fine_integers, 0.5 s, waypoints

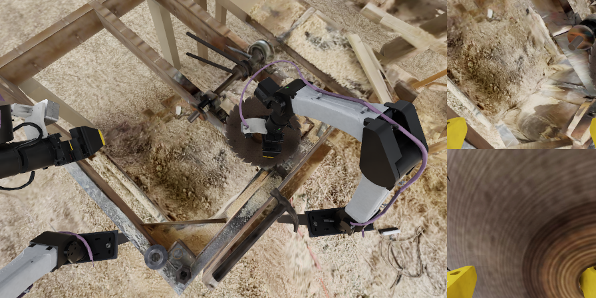R 279 -194 15, -21 14 -97, 97 -10 -22, 78. L 243 290 223, 44 -39 -81, 2 -90 44, 94. Camera 55 6 722, 29 -8 -96, -10 -99 5
27898,-19369,1486,-21585,-19274,940,7836,24255,28962,22345,26282,1622,6091,9440

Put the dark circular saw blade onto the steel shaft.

24647,-19086,2055,-21380,-18139,2042,7766,24264,22577,21112,23768,2615,6165,9440
